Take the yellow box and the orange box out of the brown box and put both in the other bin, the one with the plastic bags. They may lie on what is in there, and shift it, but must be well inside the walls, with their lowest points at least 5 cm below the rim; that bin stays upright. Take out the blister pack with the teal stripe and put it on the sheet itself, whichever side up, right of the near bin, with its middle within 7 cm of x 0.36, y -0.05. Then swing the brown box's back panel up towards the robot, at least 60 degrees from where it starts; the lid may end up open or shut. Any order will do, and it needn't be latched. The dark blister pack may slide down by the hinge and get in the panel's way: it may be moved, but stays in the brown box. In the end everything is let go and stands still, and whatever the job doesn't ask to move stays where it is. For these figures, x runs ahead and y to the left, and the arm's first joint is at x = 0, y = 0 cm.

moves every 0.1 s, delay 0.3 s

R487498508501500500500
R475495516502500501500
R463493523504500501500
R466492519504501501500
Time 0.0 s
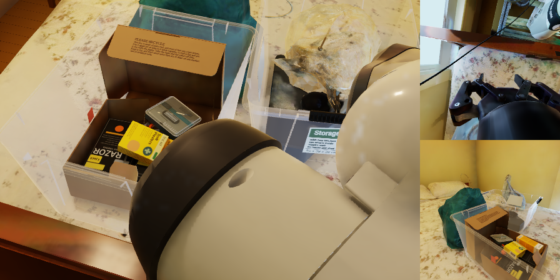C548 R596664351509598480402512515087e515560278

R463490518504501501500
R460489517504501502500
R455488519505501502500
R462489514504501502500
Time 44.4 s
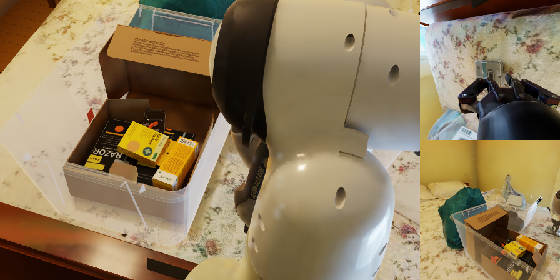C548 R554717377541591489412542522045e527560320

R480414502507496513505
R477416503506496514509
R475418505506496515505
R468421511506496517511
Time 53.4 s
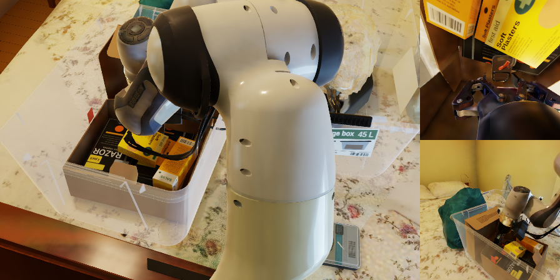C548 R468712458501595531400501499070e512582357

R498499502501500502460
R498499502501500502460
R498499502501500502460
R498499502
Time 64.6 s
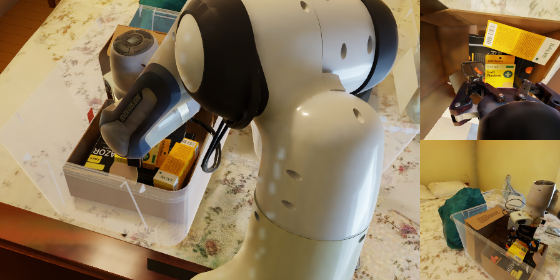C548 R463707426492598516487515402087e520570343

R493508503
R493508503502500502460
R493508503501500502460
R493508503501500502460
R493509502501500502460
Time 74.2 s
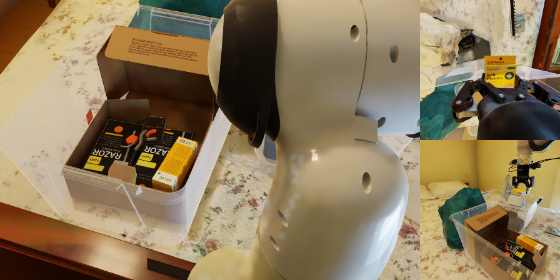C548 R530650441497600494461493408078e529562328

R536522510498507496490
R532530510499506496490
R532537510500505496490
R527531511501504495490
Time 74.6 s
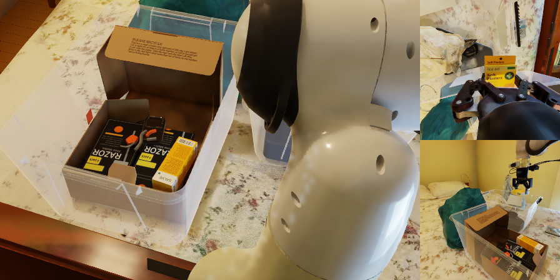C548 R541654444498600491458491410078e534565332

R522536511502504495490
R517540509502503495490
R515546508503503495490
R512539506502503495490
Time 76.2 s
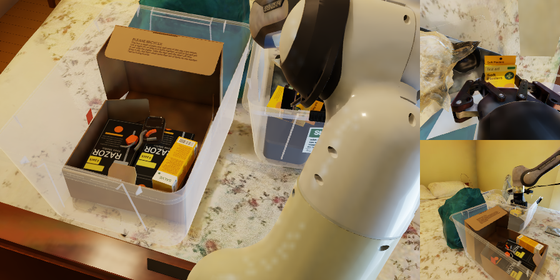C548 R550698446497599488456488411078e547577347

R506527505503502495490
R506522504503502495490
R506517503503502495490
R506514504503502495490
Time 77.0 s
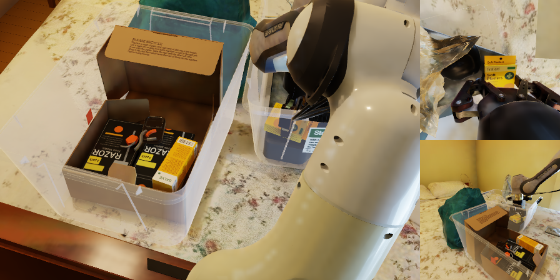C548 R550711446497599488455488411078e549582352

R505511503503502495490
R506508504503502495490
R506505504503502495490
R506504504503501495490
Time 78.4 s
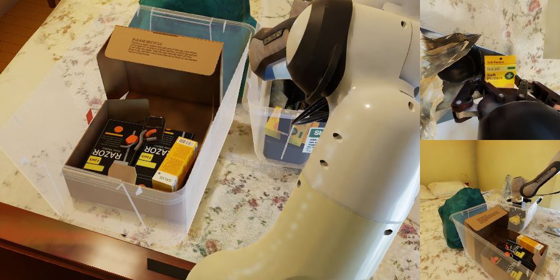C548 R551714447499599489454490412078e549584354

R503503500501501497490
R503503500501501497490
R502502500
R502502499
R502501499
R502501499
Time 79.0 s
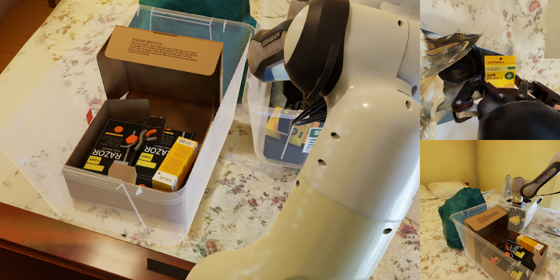C548 R551715447501599490454491412078e549584354

R502501499
R502501499501500500514
R502501499501500500509
R501501499501500500509
hold
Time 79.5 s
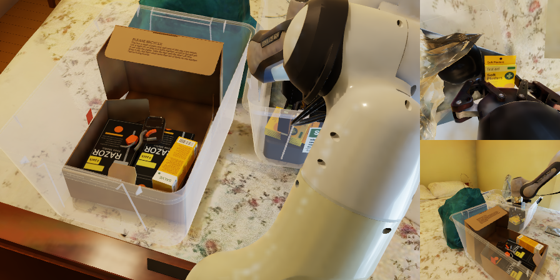C548 R551715447501599490453492412078e549584354

hold
hold
hold
hold
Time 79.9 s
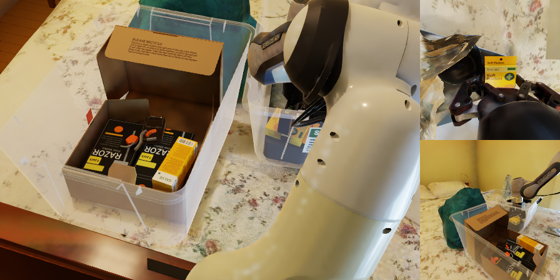C548 R551715447501600491453492412087e549584354

hold
R500498499
R500498499
R500481499
R500464499
R500442498
R498426495
R497416493
R496413492498499502500
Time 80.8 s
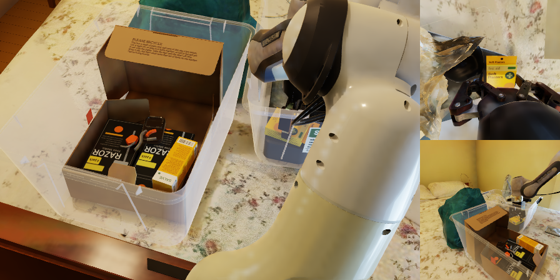C548 R552712448502600492453494412087e548582352

R496414493498499503500
R495416494497499503500
R488420492497499504500
R481422491498499504500
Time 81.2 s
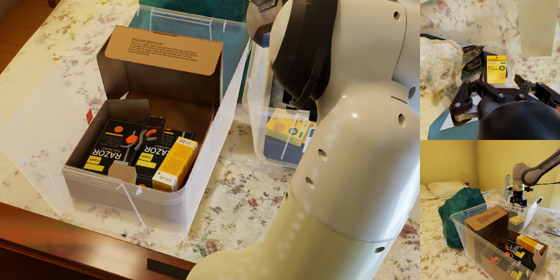C548 R552689448504600493452496412087e543574344

R472436488498504504500
R467448485499510503500
R463464483499517502500
R460474481499522501500
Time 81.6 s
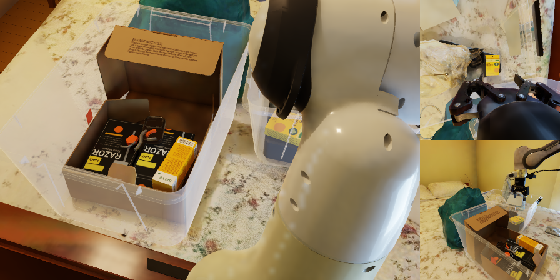C548 R550666447505600493451496413087e537568337

R455485478499525500494
R452490475499526500494
R450494473499527500493
R449495472499526499500
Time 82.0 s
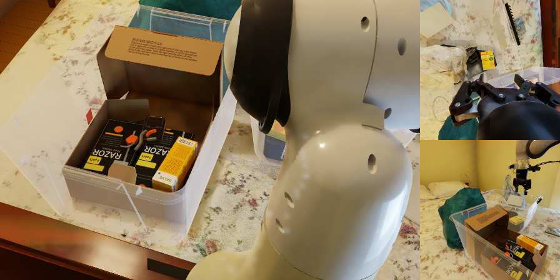C548 R541655444505600494439498421087e531564331

R461496477499520500500
R461497478499520500500
R460498478500521500500
R467498482500517500500
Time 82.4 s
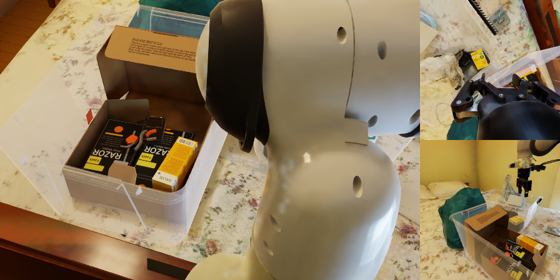C548 R528653438506600493421500439079e526562326

R462498481500518500500
R459497481501520499500
R465498484501517500500
R462498483501519500494
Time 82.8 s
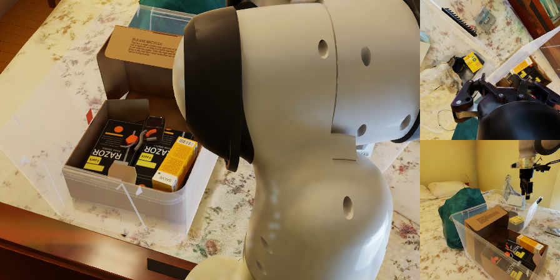C548 R519653433507599492411502455079e522560321

R459498482501521500494
R466498485501517500500
R462498484501518500500
R458497482501520499500
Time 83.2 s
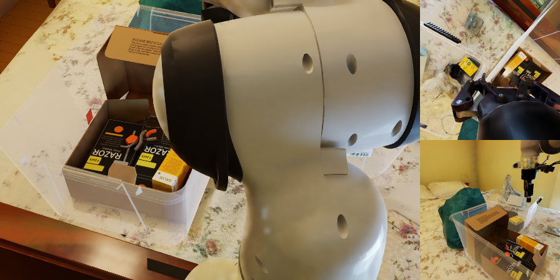C548 R509653428508599492404505471075e518559318

R465497485501517500500
R462499483501519500495
R460500482501522500495
R458505481501525499495
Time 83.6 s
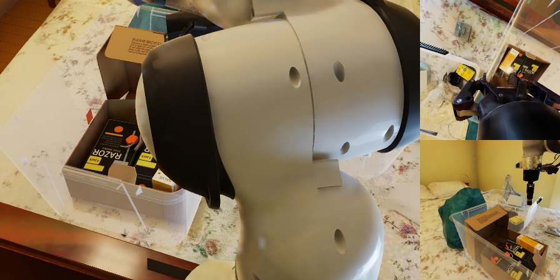C548 R499653424509599492401508489073e516559315

R457508481501526499500
R460516481500525499500
R463522482500524499500
R471532485500517500500
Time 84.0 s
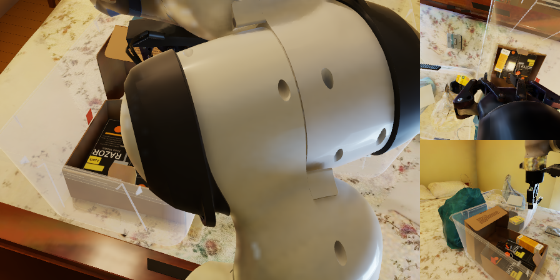C548 R488654419510599492401511511067e513559312

R477540487500510501500
R482546490499504502500
R487536494498502503500
R492537497
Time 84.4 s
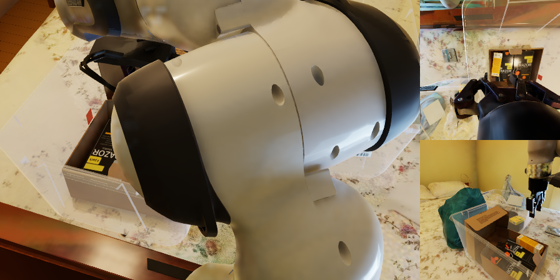C548 R480661414511599491406513531066e512559312

R496539500
R497543500
R496537500
R496533500
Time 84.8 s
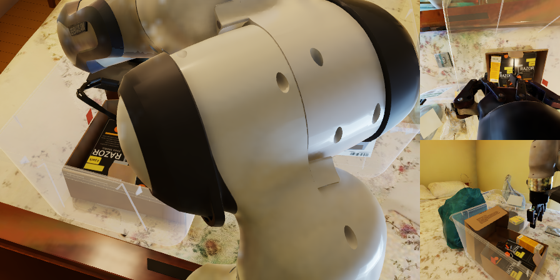C548 R478672411510599491407512534066e513559315

R495528501
R496524501
R496521501
R496518502
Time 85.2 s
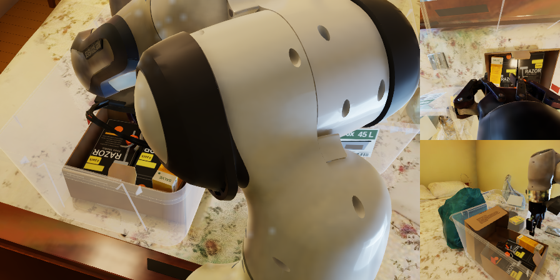C548 R479683411510599491407512534066e515560320

R496515502
R496513503
R496512503
R496512503
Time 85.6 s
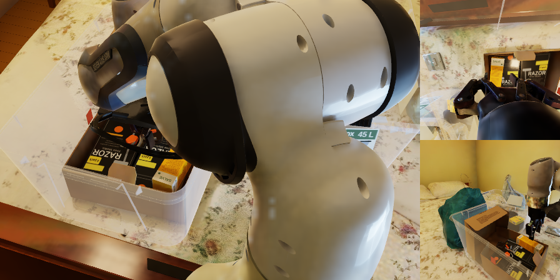C548 R479689410510599491407512534066e516561324

R496512502
R496509502
R496506502
R496503503
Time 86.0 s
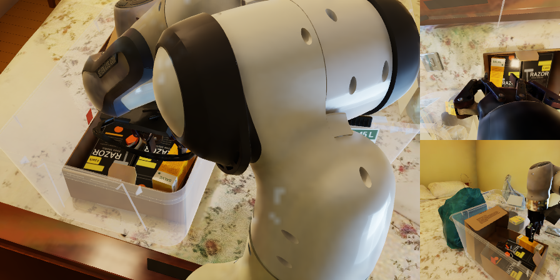C548 R479693410510599491407512534066e517562326

R496501503
R496501503
R496500503
R496500503
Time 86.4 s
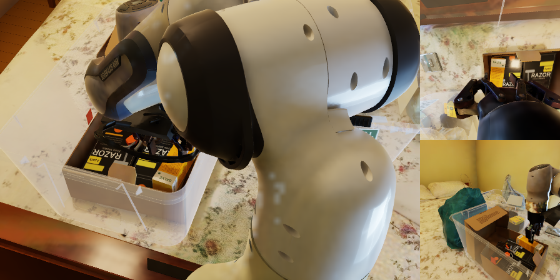C548 R479694410509599490407512534066e518562327

R496500503
R496500503
R497500503
R497500503
R497500504
R498499504
R498499504
R498499503
R498499503
R498499503
R498499503
R498499503
R498499503
R499499502
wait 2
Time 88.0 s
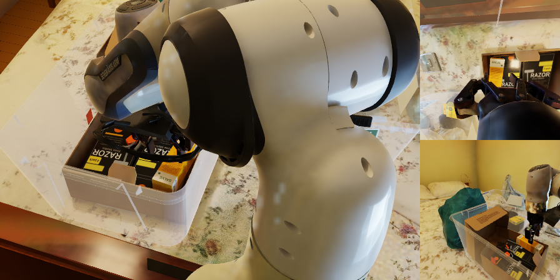C548 R478695410509599490407512534066e518563328

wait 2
R501510497500500499494
R501518495500499499494
R501524494
R500524494
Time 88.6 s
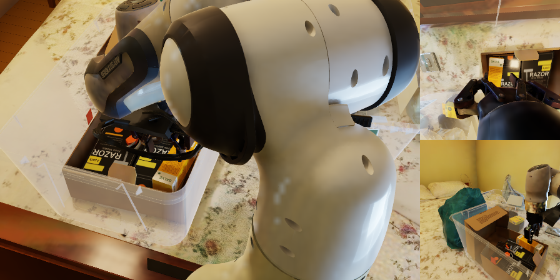C548 R478695411508599490407511534065e518563329

R501522495
R501518496
R501515496
R501511496
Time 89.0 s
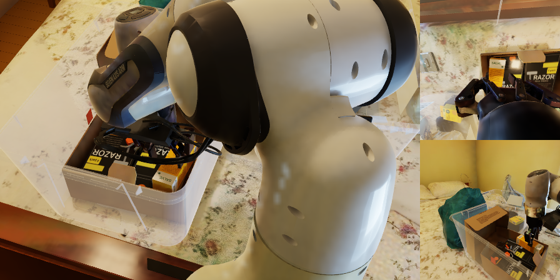C548 R478700410510599490406513533060e519564333

R501510496
R501510497
R501510497
R501511496
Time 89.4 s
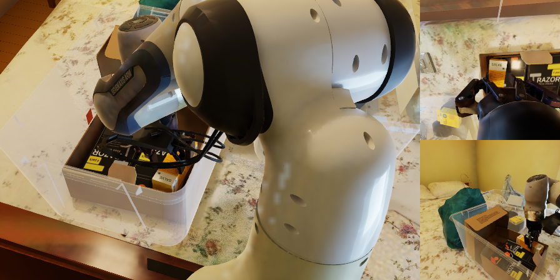C548 R479704410509599489406513533060e520566336

R501508496
R501506496
R501503497
R500502497
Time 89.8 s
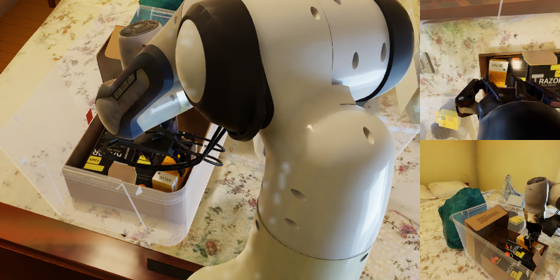C548 R479706410510599489406513533060e521566337

R500502497
R500502497
R501502497
R501502497
R501502497502500500460
R501502497502500500460
R500501497501500500460
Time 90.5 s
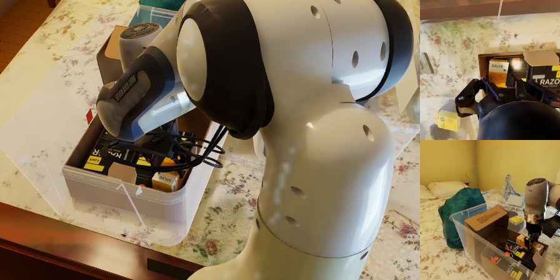C548 R479707409510599489406513533060e521567338

R501501496501500500460
R501501496501500500460
R501501496501500500460
R501501496
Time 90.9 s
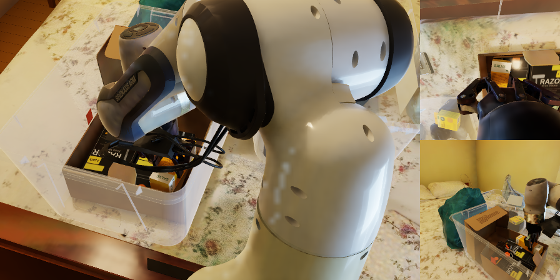C548 R479707410510599490407513533049e521567338

R501501496
R501501496
R501501496
R501501496
R501501497
R501501497
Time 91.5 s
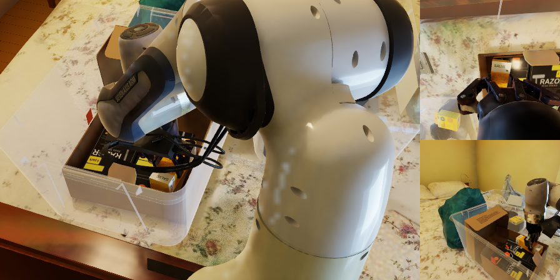C548 R479707410510599490407512533049e521567337

R501501497
R501501497
R501501497
R501501497
R501501497
R499487498
R497473498
R496452500
R496434501
R498419502
R500411502
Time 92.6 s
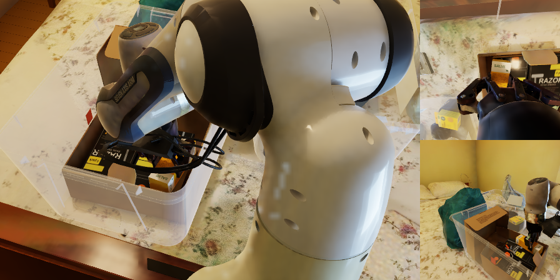C548 R478706410509599491407511534049e520566335

R501409502
R500410501
R505413503498498501490
R509416505497498502490
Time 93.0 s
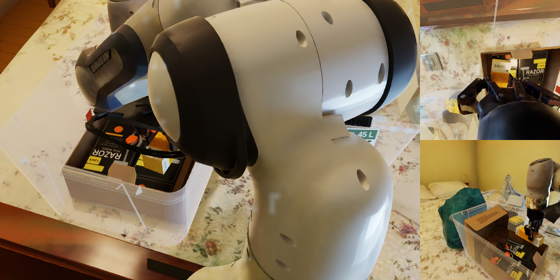C548 R477687412510599492407512535049e516561324

R523424510497497502490
R534431515497496503490
R541449517497495504490
R542464516497495505490
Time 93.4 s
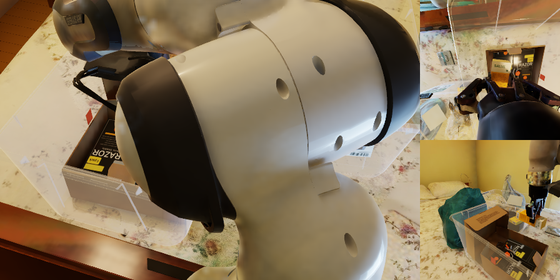C548 R479663414512599493407513536049e512559312

R541476515497495505490
R527484509497496504490
R526489509497496503490
R528491511497495503490
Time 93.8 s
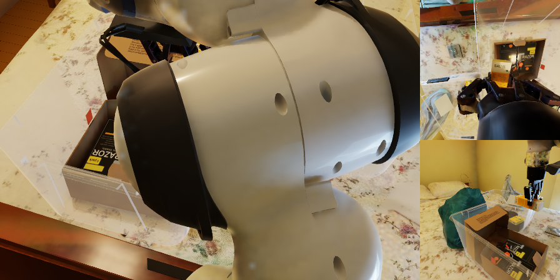C548 R491649421511599495407512534049e513558310

R535493515498495503490
R529494513498495503490
R533495516498495503490
R534496519499495502490
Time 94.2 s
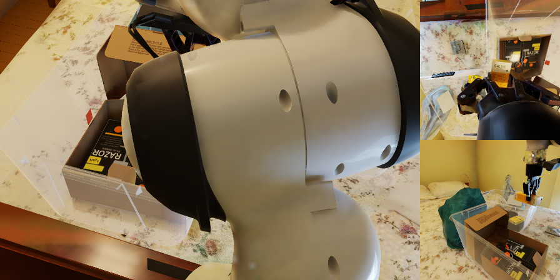C548 R501647424510599495406511533049e514558311

R540495522499494502490
R531496519499495502490
R532496521500495503490
R534496522500495503490
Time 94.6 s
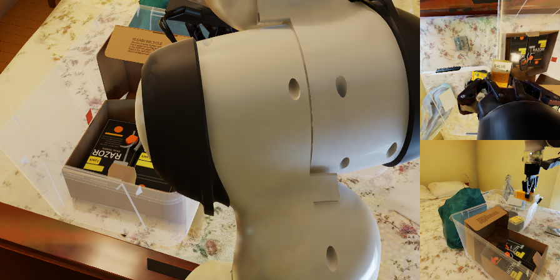C548 R511647428510599495406511531049e516558313

R540496525500494502490
R532496521500495502490
R533499522500495502490
R534502523500494503490
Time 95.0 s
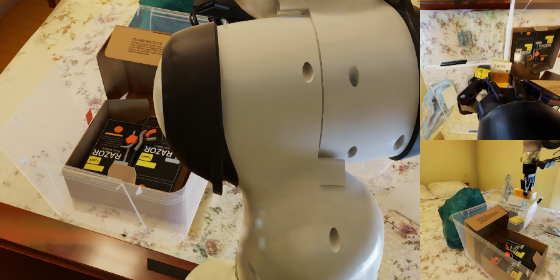C548 R521647432509600496405510530049e519559316

R540504525501494503490
R532502521501495503490
R531510520500495502490
R530517520500495502490
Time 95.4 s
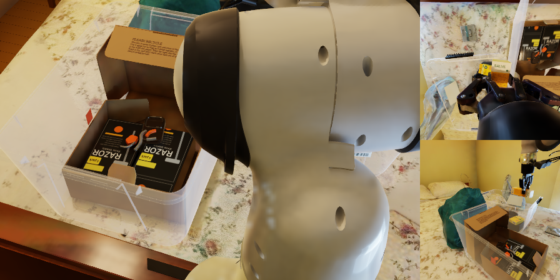C548 R531647437509600497404509528049e523560320

R532523522501494502490
R525518518500495502490
R521524516500496502490
R517530514500496502490
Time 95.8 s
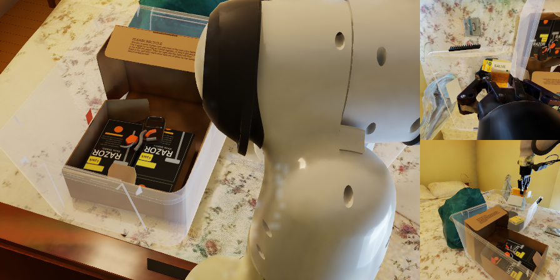C548 R541651441508600498404509526048e527561325

R516537514500496502490
R512529510500496502490
R509534507500497501490
R506536505500497501490
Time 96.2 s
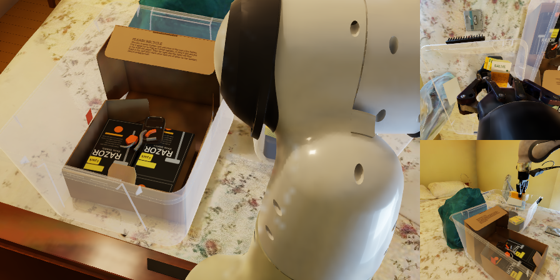C548 R547660444508600498404508525049e530563329

R504542503
R503533502
R503535502
R502537503
